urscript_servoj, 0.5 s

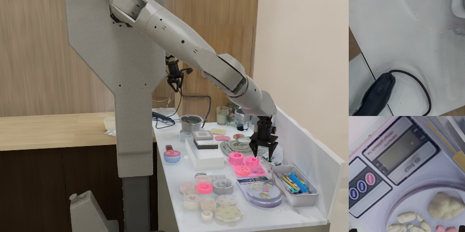R joints -55 -44 95 81 -58 -54 7, 538 -214 148, 4 4 -100, 76 -65 1, 59. L joints 39 97 -91 -111 69 26 2, 293 515 252, 21 -10 -97, -42 -91 0, 89. Torso joints -50. Base. Camera -92 -1742 918, 15 93 -34, 99 -16 0
servoj([-0.9613, -0.7740, 1.6634, 1.4161, -1.0084, -0.9478, 0.1238]) # right
rq_move(86) # right
servoj([0.6804, 1.6950, -1.5932, -1.9450, 1.2082, 0.4589, 0.0288]) # left
rq_move(4) # left
set_torso([-0.050])
set_base([0.000, 0.000, 0.0000])

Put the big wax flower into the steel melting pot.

servoj([-0.9551, -0.7897, 1.6655, 1.3127, -1.0734, -0.9383, 0.1111]) # right
rq_move(89) # right
rq_move(1) # left
set_base([0.000, 0.000, -0.0003])
